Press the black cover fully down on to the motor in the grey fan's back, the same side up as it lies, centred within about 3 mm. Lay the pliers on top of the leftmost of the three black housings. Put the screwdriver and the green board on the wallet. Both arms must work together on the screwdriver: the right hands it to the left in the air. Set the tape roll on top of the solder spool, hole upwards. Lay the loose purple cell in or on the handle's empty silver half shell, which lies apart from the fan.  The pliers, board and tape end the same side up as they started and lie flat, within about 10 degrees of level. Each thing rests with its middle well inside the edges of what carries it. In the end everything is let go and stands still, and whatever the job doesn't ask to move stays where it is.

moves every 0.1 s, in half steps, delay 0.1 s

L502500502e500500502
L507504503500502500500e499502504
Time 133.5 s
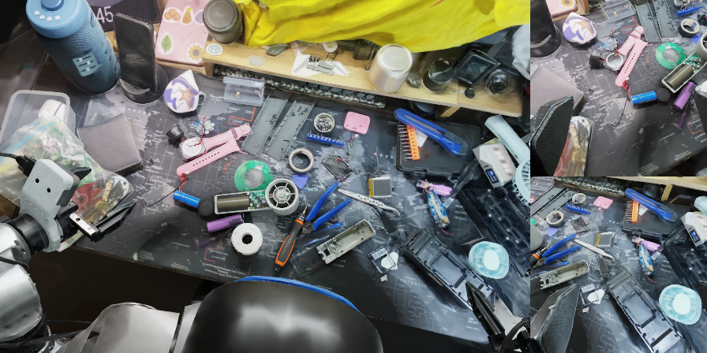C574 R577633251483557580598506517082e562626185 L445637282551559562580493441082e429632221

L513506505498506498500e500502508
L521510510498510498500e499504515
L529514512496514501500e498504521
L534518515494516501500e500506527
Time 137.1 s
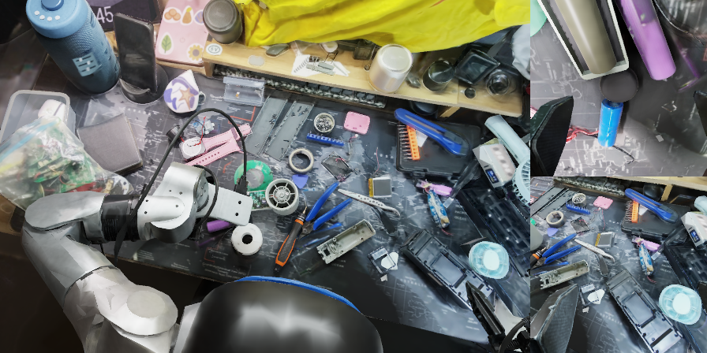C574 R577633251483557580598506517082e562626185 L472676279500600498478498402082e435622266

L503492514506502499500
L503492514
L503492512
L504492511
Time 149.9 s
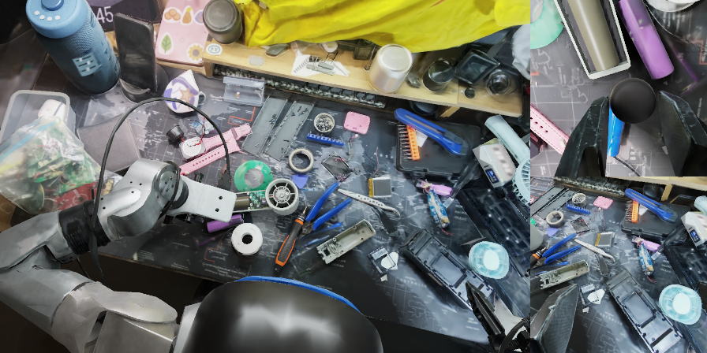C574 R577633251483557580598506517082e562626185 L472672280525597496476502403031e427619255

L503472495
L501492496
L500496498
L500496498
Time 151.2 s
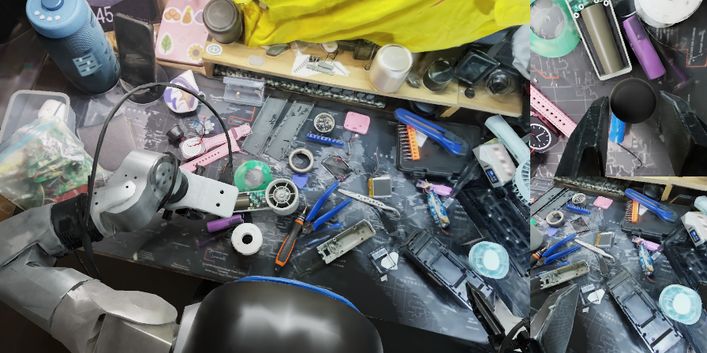C574 R577633251483557580598506517082e562626185 L475666281528596495474502404031e427616258

L583500513494528481490e542518552
L590498511492536483490e551512559
L593494507495540487490e560504563
L587492504497542495490e566494561
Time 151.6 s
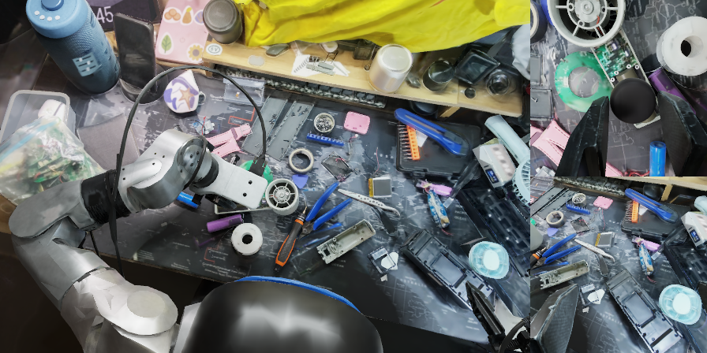C574 R577633251483557580598506517082e562626185 L490664285538592488457506410031e435618267

L576492500500542498490e565486556
L564494501502538502490e559480547
L545496501503530503490e548480535
L528498498501520504490e533486522
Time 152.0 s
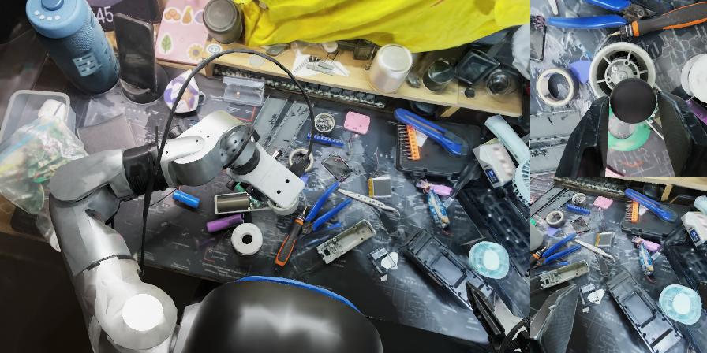C574 R577633251483557580598506517082e562626185 L504662286536591481437509423031e445616276

L512500499500508502490e517494511
L506500499
L506496501
L506496501
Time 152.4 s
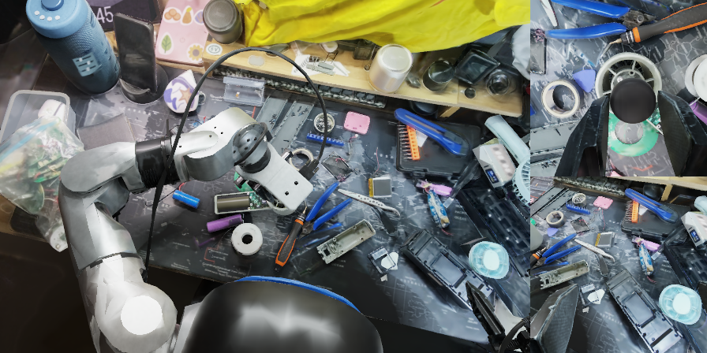C574 R577633251483557580598506517082e562626185 L505662286533592479433508426031e448615278

L506496499
L506496501
L504498499
hold
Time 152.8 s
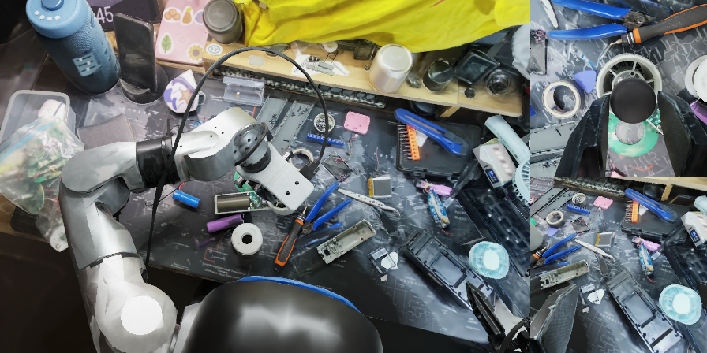C574 R577633251483557580598506517082e562626185 L506662286533592480433508426031e448615278

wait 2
L502508500e504504501
L506524501e506512501
L506532501e508516498
L501526504e504514499
L497512507
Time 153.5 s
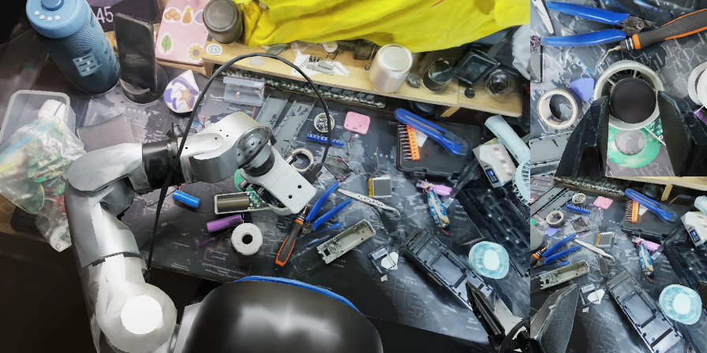C574 R577633251483557580598506517082e562626185 L507665285533592478432507427031e449616278

L497504507
L499504504
L499504504
L499504504
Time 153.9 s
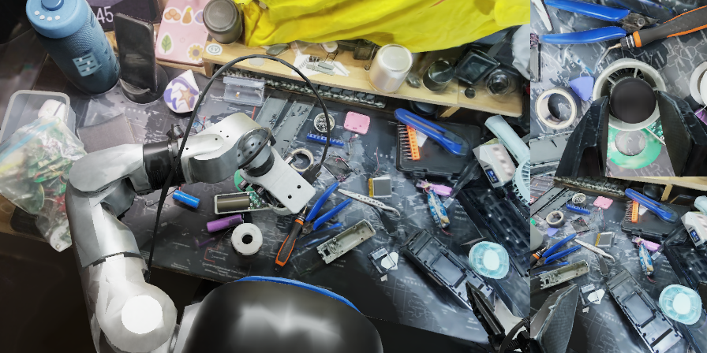C574 R577633251483557580598506517082e562626185 L507665285533592478432507427031e449617278

hold
hold
hold
hold
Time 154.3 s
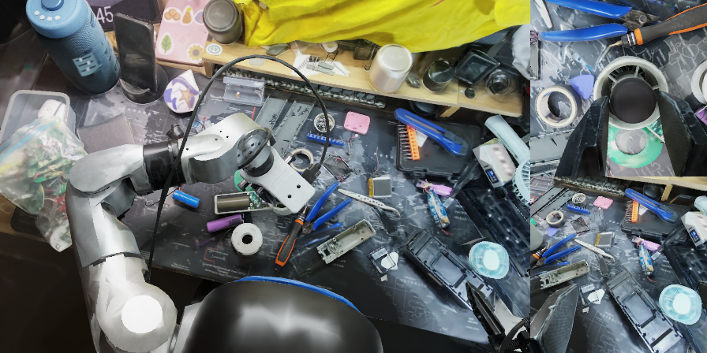C574 R577633251483557580598506517082e562626185 L507666285533592479432507427031e449617278

L500502500
L500506500
L502508500
L502508500
L500510500
L498510500
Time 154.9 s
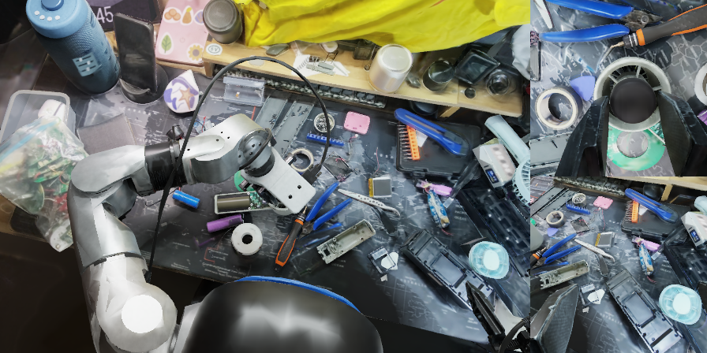C574 R577633251483557580598506517082e562626185 L507667285534592479432508427031e450618278

L498512500
L498514500
L496512501
L496506501
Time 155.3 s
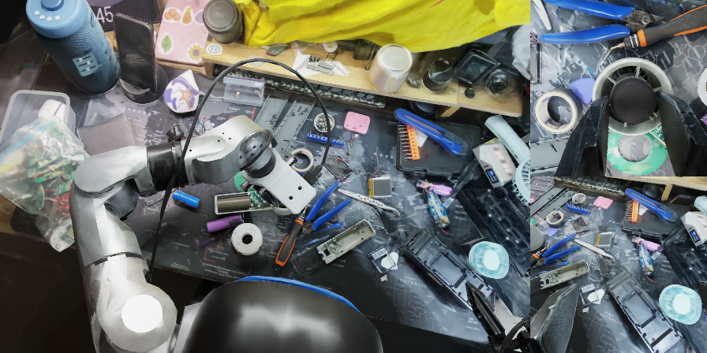C574 R577633251483557580598506517082e562626185 L507668285534592479432508427031e450618278

L496506501
L496506501
L496506501
L496504501
L498504500
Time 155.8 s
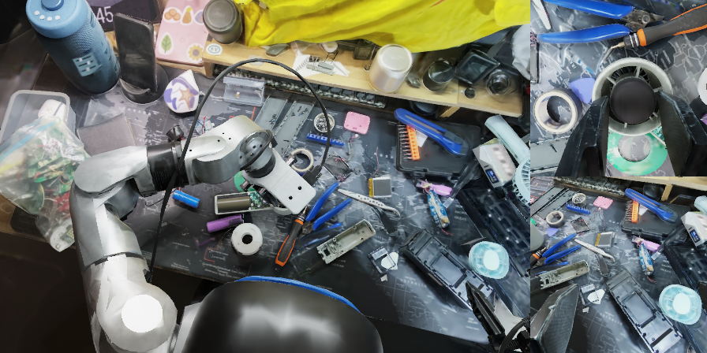C574 R577633251483557580598506517082e562626185 L507668285534592479432508427031e450618278

L498504500
L496498501
L496492499
L494494501
L496494501
L498496500
L498496500
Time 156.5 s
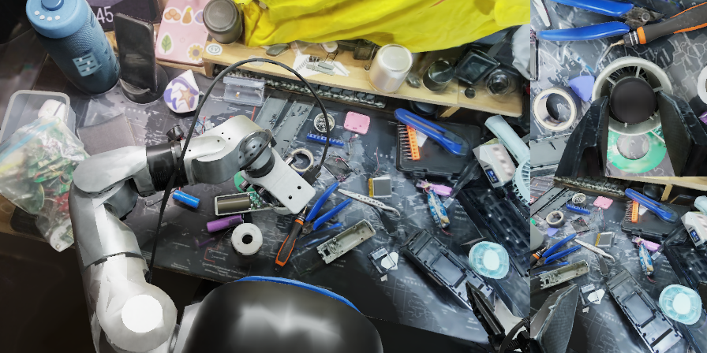C574 R577633251483557580598506517082e562626185 L507668286533592479432508427031e450618278

L498496500
L498496500
L500496500
L500496500
L502496500
L502496500
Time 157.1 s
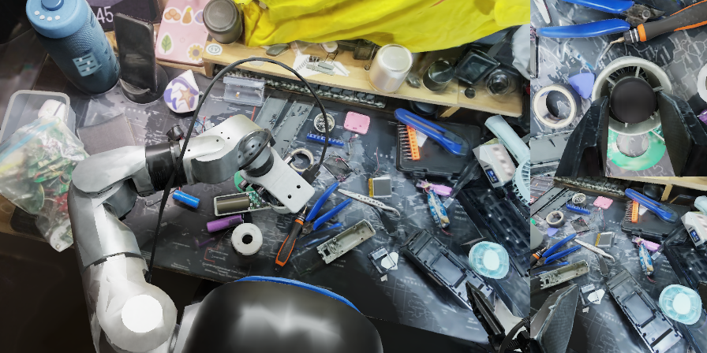C574 R577633251483557580598506517082e562626185 L507668286533592480433508426031e450618278

L502498500
hold
hold
L502498500498500500514
L502500500498500500507
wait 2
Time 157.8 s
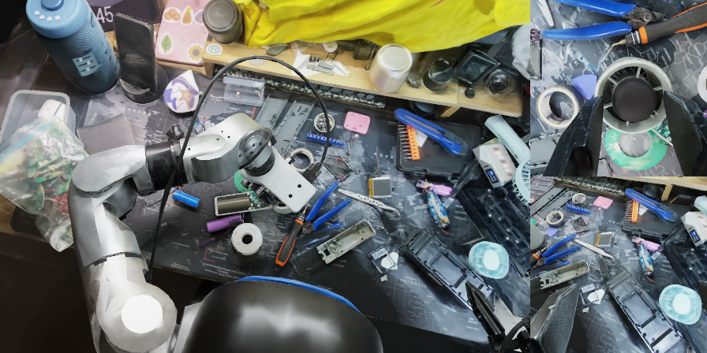C574 R577633251483557580598506517082e562626185 L507667286534592480432508427039e450618278

hold
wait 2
L492462500
L486424501
L482392502
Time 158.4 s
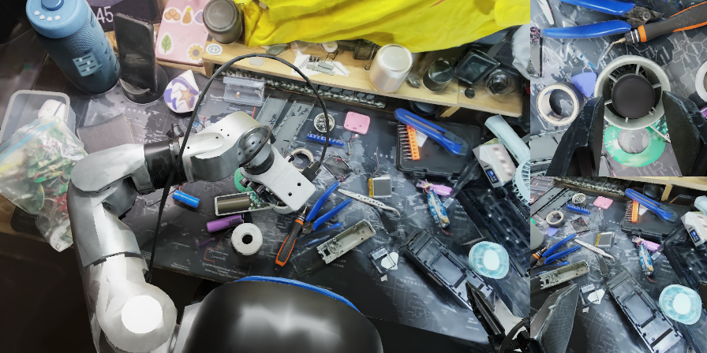C574 R577633251483557580598506517082e562626185 L506664287533592479433508426038e449616278

L484388499502500500500
L489428498
L495468497
L500494498
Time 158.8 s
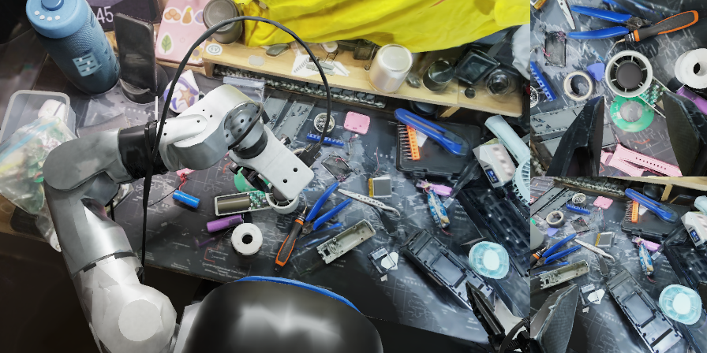C574 R577633251483557580598506517082e562626185 L504648287533592481432509427038e447608279

L500496500
hold
hold
hold
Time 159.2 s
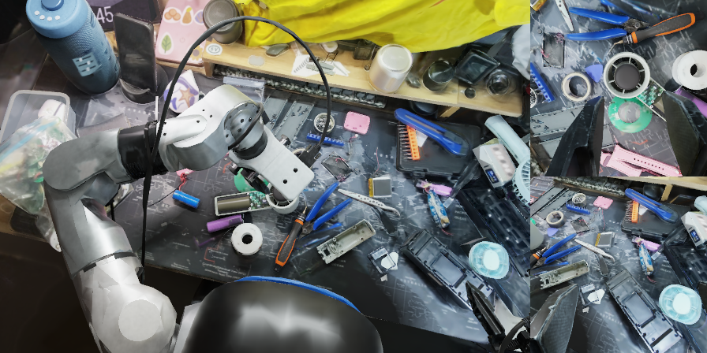C574 R577633251483557580598506517082e562626185 L504648287533592480432508427038e447608279

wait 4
L499504504502502500500e500500500
L499516513509506502500e502500502
L499534523516514507500e507498503
L495556534525522511500e511498506
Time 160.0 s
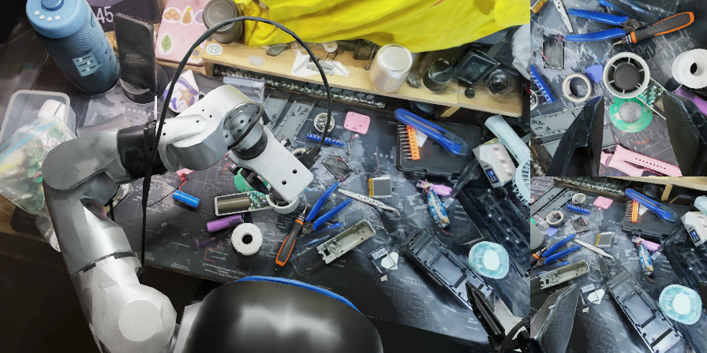C574 R577633251483557580598506517082e562626185 L504649287532593481430509429038e447607279

L490572539532530514500e514498507
L480582539532538518500e514498507
L470588533531546520500e516496507
L458590523527552523500e516496507
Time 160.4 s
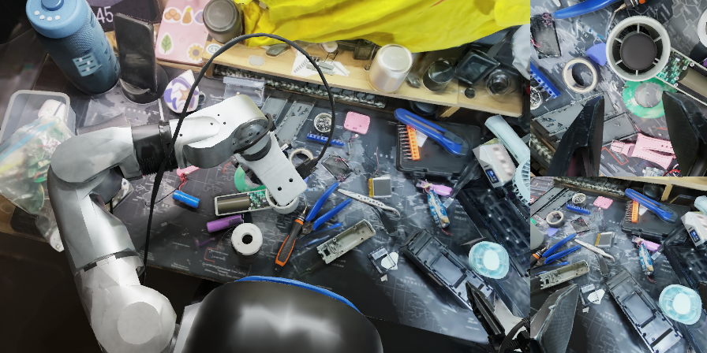C574 R577633251483557580598506517082e562626185 L502660293523597492418515445038e449607280

L446588514522556526500e513496505
L438580505514554526500e513496505
L436568499507548525500e511496504
L441554494503538522500e509498504
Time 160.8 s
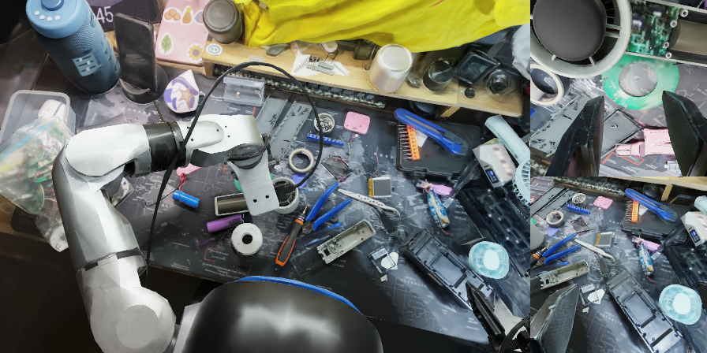C574 R577633251483557580598506517082e562626185 L494673296510600500404509474038e451606281

L456538493499526516500e507500503
L474520495500514510500e504500501
L487510499499506506500
L494506499
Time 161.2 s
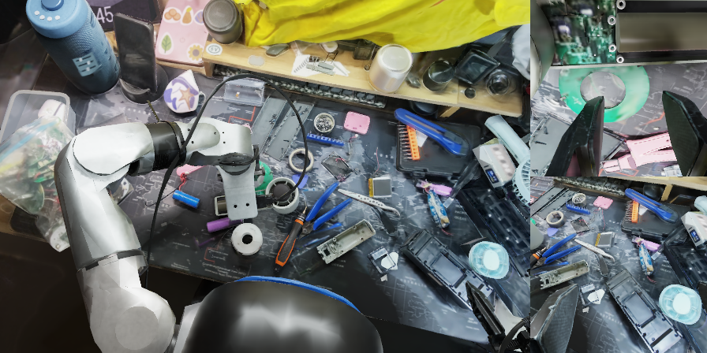C574 R577633251483557580598506517082e562626185 L488678295502600499401502487038e452605282

L494506499
L494504501
L494504501
L496504501
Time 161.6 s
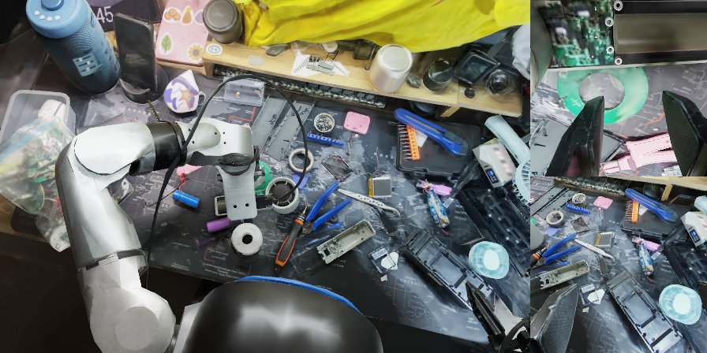C574 R577633251483557580598506517082e562626185 L488678295501600499401501488038e452605282

hold
hold
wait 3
L498504502
L499506504
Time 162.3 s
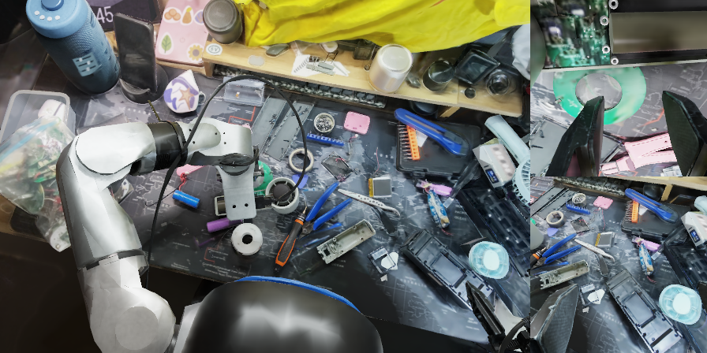C574 R577633251483557580598506517082e562626185 L487678296501600499401501488038e453605282

L499508504
L498508500
L496508501
L498510498
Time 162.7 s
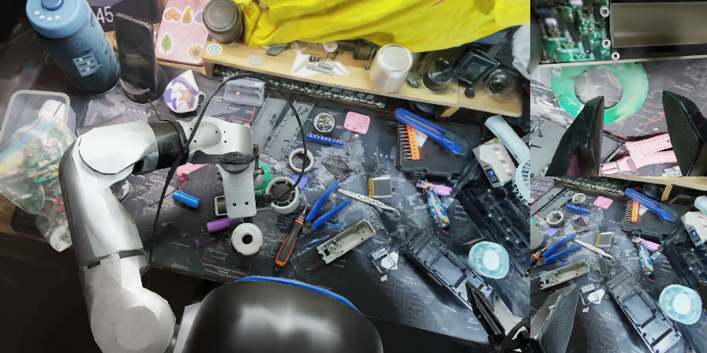C574 R577633251483557580598506517082e562626185 L487679297501600500401501488038e453606282

L498510498
L500510498
L498510498
L499512496
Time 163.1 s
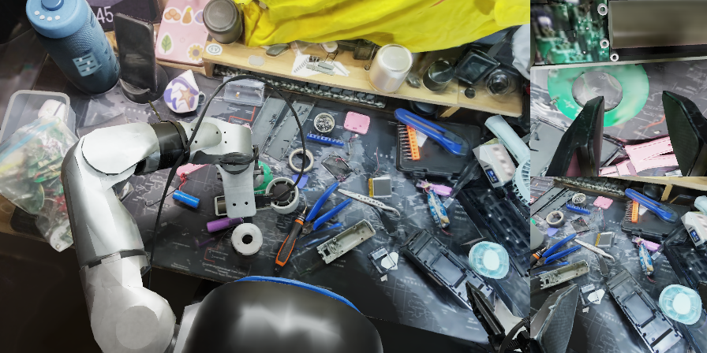C574 R577633251483557580598506517082e562626185 L487680297501600500401501488038e454607282

L497512497
L498510498
L498508500
L498504498
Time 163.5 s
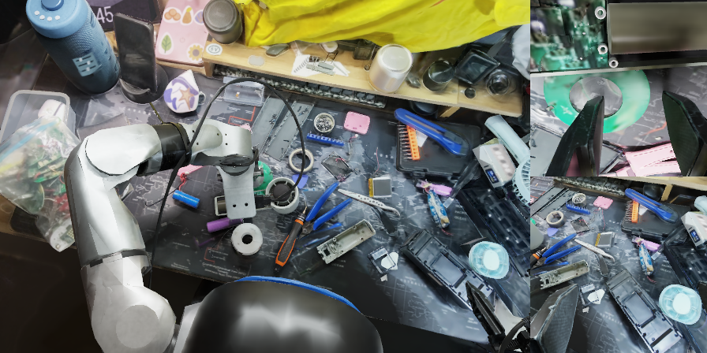C574 R577633251483557580598506517082e562626185 L487682297501600499401501489038e454607282

L499504496
L499504496
L499504496
L499504496
L499504496
L499504496
L499504496500500500463
L499504496500500500463
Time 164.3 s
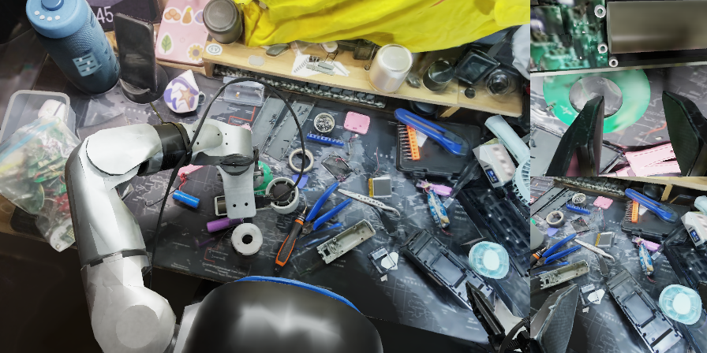C574 R577633251483557580598506517082e562626185 L487682297501600500401501489032e454607282

L499504496500500500476
L499504496500498500476
L499504496500498500476
L492498502
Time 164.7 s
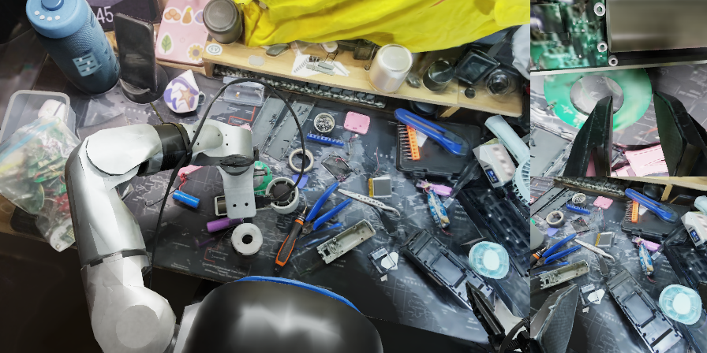C574 R577633251483557580598506517082e562626185 L487682297500600500401500488026e454607282

L484496503
L479492507
L481490508
L484490510
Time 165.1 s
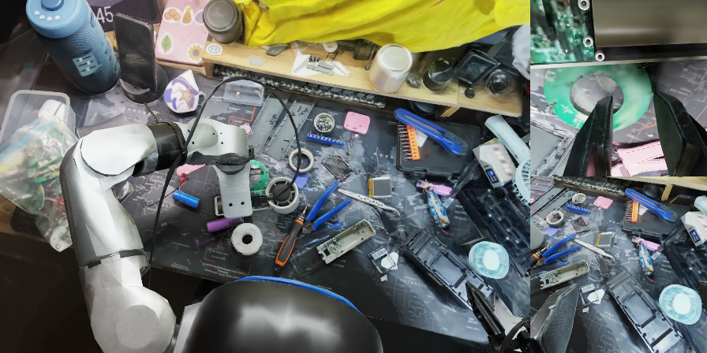C574 R577633251483557580598506517082e562626185 L485681297501600500401501488026e453607282

L484490512
L486490511
L488492509
L489474506
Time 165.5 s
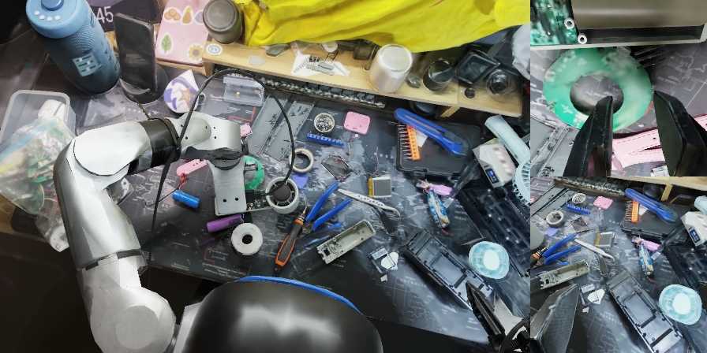C574 R577633251483557580598506517082e562626185 L483680299501600500401501488026e451606281

L491456506500502500490
L495464503
L503482493
L503494495
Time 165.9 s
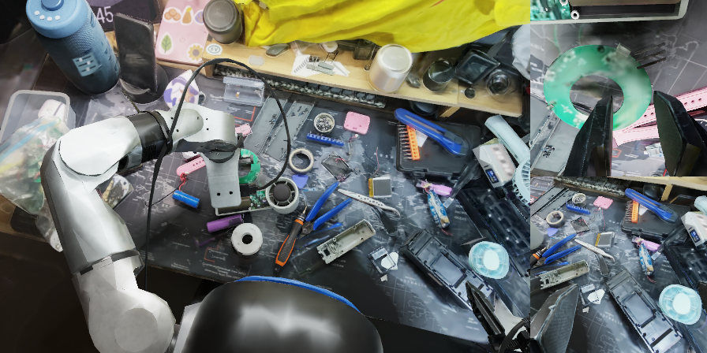C574 R577633251483557580598506517082e562626185 L482675300500600501401501489026e450603281

L503494497
L502494500
L502494500
L502496500
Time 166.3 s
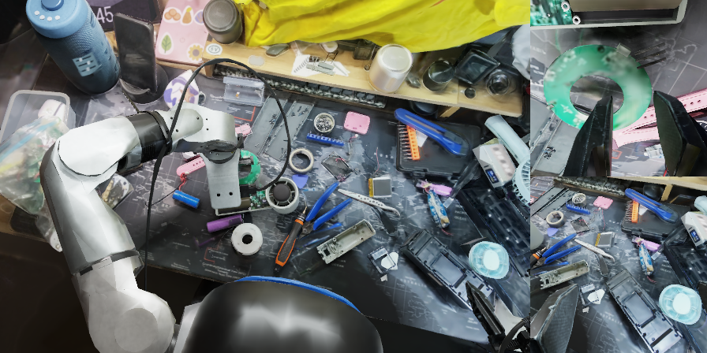C574 R577633251483557580598506517082e562626185 L482675300501600500401501489026e450603281

hold
hold
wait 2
L501498504500496500490e500500500
L498496511502488498490e496498499
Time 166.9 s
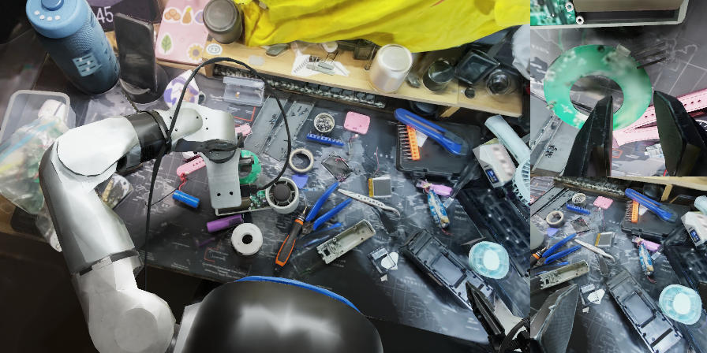C574 R577633251483557580598506517082e562626185 L482675300501600500401501489026e449602280

L496492519505476495490e491496496
L492488530509462492490e487494495
L486484540510450490490e484492491
L479480547510440488490e481490490
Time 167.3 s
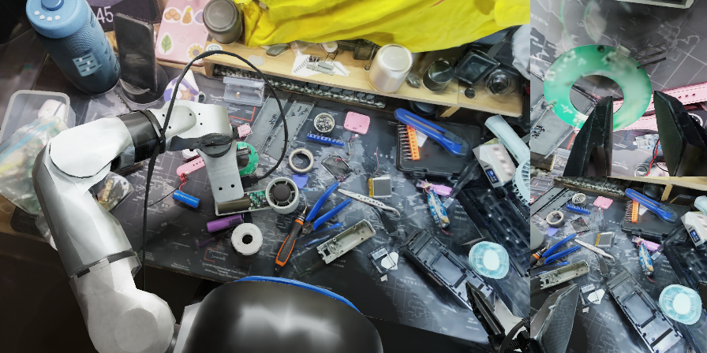C574 R577633251483557580598506517082e562626185 L480673303503600503404504473026e448601280

L468476552510430488490e479490488
L456474554510420490490e477488487
L443472551510414490490e476488485
L432472545508410490490e474488483
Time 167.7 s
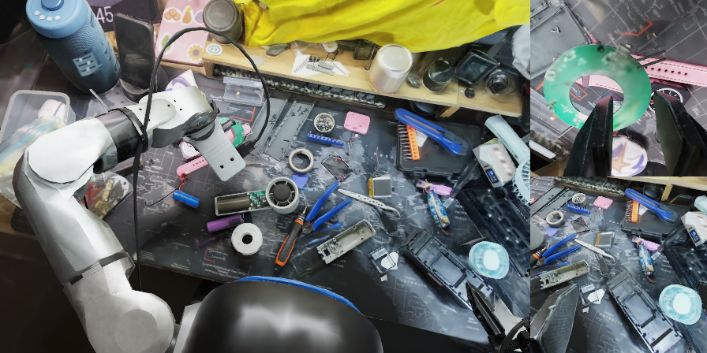C574 R577633251483557580598506517082e562626185 L474669311506599511424512437025e444599277

L420474536507408492490e473488479
L411478523503406495490e475488479
L406480510501406496490e475488479
L403482494497408497490e475488477
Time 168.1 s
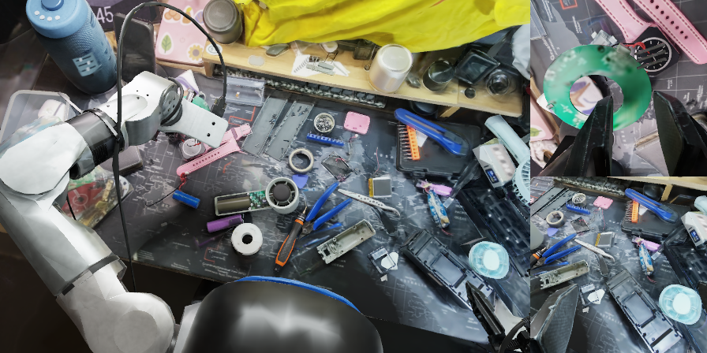C574 R577633251483557580598506517082e562626185 L461664316502599517469517406025e439597274

L406486479494412499490e477490476
L413490467492418500490e479492478
L423492457490424500490e481492479
L435494453488432501490e484492481
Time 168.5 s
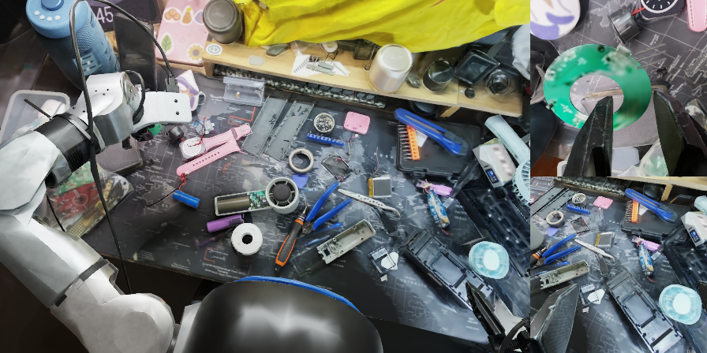C574 R577633251483557580598506517082e562626185 L446662312495599513520513403025e435595270

L447496452486442501490e486496484
L456498456486454501490e489498486
L468498464490466502490e492498490
L478500476492478502490e494498493
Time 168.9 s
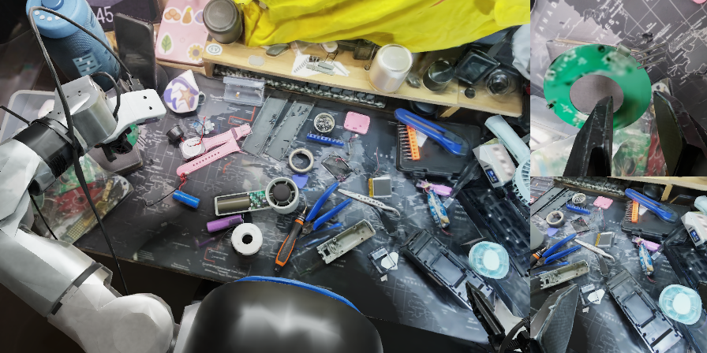C574 R577633251483557580598506517082e562626185 L438660305493600504551507414025e432594267

L487502486497490503490e498500498
L491502494
L489502498
L492504500
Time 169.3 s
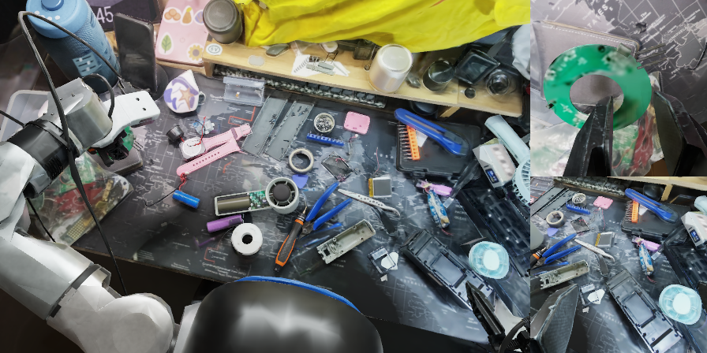C574 R577633251483557580598506517082e562626185 L437660303494600501556505417025e432594266

L492504500
L491504498
L492504500
L494502499
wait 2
